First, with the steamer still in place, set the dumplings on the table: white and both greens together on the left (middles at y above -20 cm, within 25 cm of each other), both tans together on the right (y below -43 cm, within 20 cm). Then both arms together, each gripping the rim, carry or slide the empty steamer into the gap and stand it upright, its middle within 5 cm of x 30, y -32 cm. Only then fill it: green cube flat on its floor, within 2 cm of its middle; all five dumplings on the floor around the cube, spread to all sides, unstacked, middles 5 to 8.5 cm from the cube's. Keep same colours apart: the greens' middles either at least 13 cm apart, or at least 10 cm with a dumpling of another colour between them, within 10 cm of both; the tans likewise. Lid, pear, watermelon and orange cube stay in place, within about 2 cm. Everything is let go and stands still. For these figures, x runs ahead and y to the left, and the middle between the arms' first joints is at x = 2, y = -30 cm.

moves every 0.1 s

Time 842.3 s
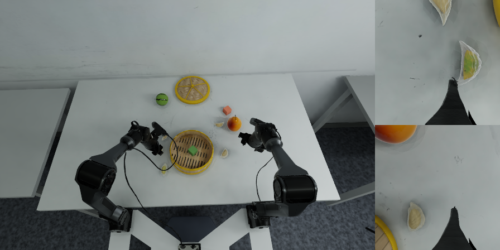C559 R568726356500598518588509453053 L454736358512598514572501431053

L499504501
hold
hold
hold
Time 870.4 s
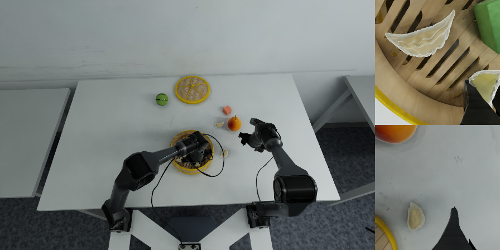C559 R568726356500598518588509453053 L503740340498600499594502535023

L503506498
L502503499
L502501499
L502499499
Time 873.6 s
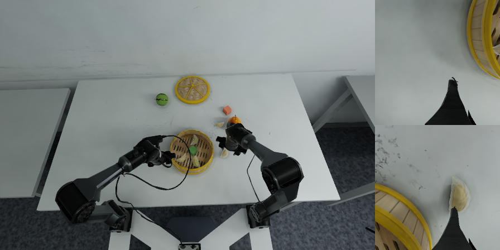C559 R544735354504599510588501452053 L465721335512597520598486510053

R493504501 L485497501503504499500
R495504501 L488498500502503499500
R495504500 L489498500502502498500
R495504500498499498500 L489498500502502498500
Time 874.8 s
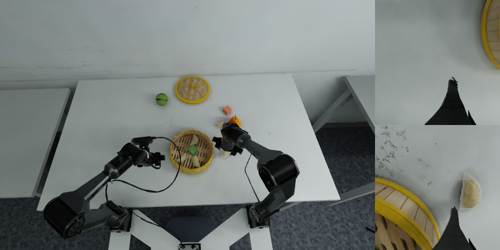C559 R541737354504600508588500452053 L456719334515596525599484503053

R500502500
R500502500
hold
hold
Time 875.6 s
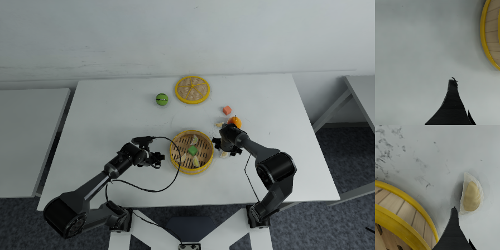C559 R541740354507600507588497452053 L456719335515596525599483503053

R500520501
R500517501
R500514501
R500512501
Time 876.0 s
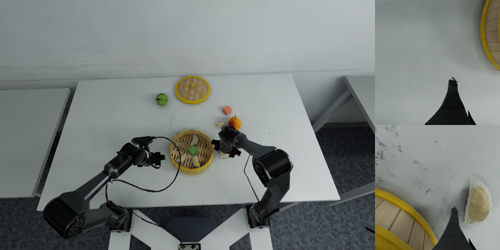C559 R541745355507600507588497453053 L456719335515596525599483503053

R500511501
R501511501
R501511501
R501508500
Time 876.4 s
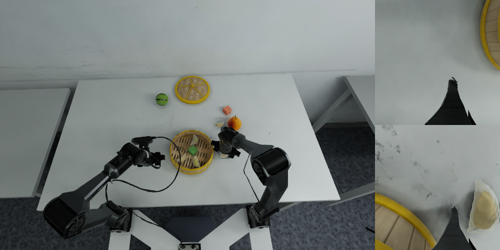C559 R540747355507600507588497453053 L456719335515596525599483503053

R500505500
R500504500
R501503499
R501503499
R500503500
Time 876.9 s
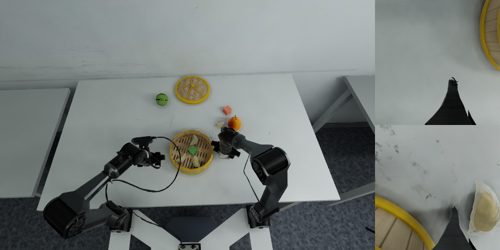C559 R541748355507600507588497453053 L456719335515596525599483503053

R500502500
hold
hold
R500500500500500500495
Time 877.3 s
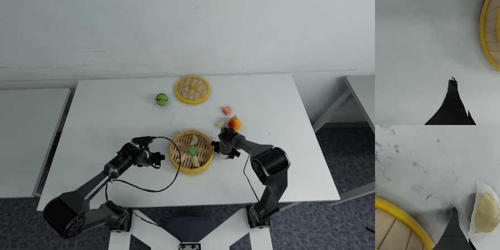C559 R540749355506600507588498453053 L456719335515596525599483503053

R500500500500500500495
R500500500499500500490
R500500499499500500490
R500499500500500500490
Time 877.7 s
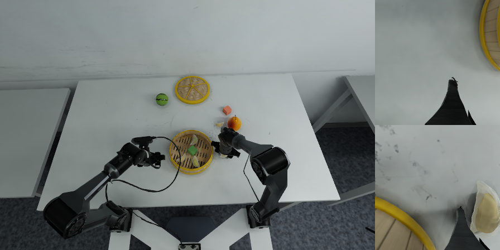C559 R540749355506600507588498453040 L456719335515596525599483503053

R500499500500501500490
R500499500500501500490
R500499500500500500490
R500499500500500500490
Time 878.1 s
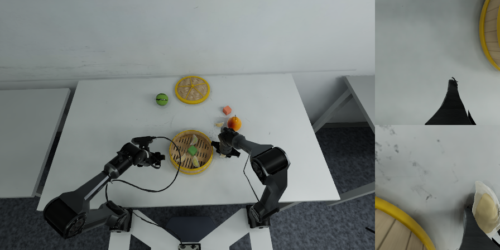C559 R540749355506600507588498453026 L456719335515596525599483503053

R500499500500500500490
R500499500500500500490
R500499501500500501495
R500486501500498500495
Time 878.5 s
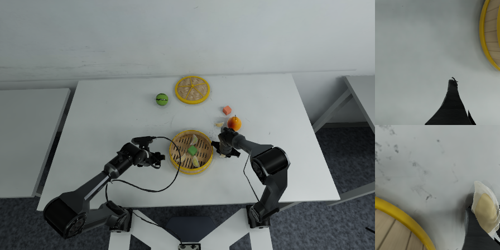C559 R540749355506600507588498453024 L456719335515596525599483503053

R500472501500496500495
R498460501500489500505
R495456501499484501500
R488458501499480501500
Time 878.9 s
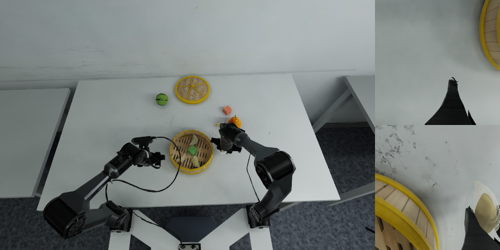C559 R539738356505600507593498463024 L456719335515596525599483503053

R483461501499478500500
R474469502499477500500
R467475502499477500500
R461484503499477500500
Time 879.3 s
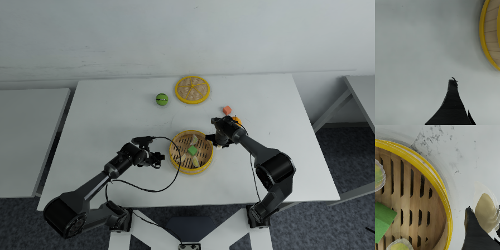C559 R531728358502600508599499486024 L456719335515596525599483503053

R459492503498477500500
R459498503498477500500
R459499504498477500500
R458499504499477500500
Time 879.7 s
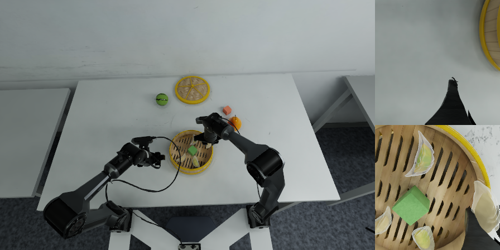C559 R518727360500600507599499511024 L456719335515596525599483503053

R458499504499477500500
R458499504500477500500
R458500504500477500500
R458500504501477501500
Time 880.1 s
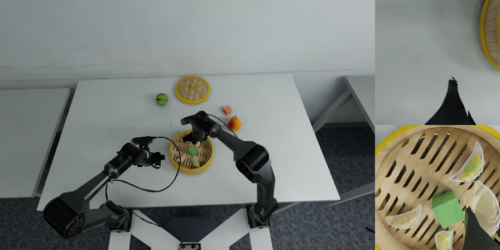C559 R504727362498600507594500535024 L456719335515596525599483503053

R459500503503477502500
R459505503503477502500
R459508504502477501500
R472507502501485500500
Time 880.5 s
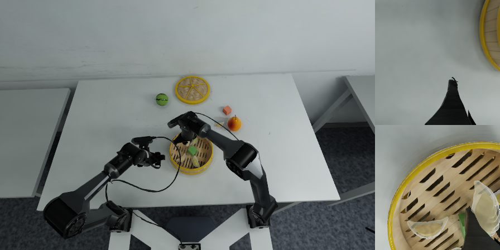C559 R492729364494599509583500556024 L456719335515596525599483503053

R480513500499486499500
R485516499498486498500
R485519500498485498500
R489512498499490499500
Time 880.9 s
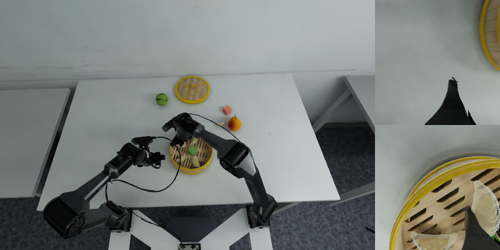C559 R487735365495600506574499567024 L456719335515596525599483503053

R493511497499493500500
R495509498500496500500
R496511498500496500500
R496512498
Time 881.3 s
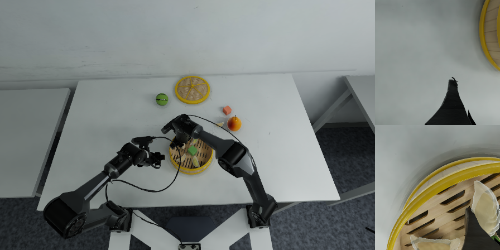C559 R487738364496600505572499570024 L456719335515596525599483503053

R496512498500497501500
R496511498
R496510499
R497509499500497501500
